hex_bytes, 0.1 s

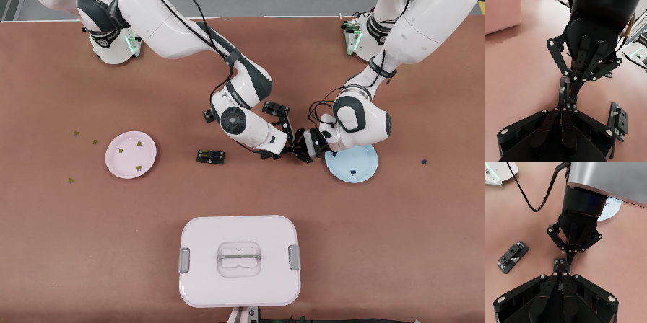R 107 982 422, 42 88 20, 26 9 -96, 3. L 137 1012 415, -74 67 6, -25 -36 90, 0. Camera 1034, -2 94 35, 100 2 0

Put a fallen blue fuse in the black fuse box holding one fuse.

7FC800806800800800FFB805802802800800800FFD
